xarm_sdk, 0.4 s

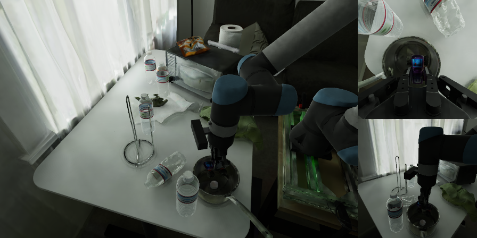R 318 269 124, 0 0 -100, 50 -86 0, 26. Camera 288 693 682, 26 -69 -67, -94 -35 0
arm.set_servo_cartesian([318.3, 269.4, 123.5, -179.9, 0.3, 30.1])
arm.set_gripper_position(259)

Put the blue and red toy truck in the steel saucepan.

arm.set_servo_cartesian([318.3, 269.4, 95.4, -180.0, 0.3, 30.2])
arm.set_gripper_position(0)
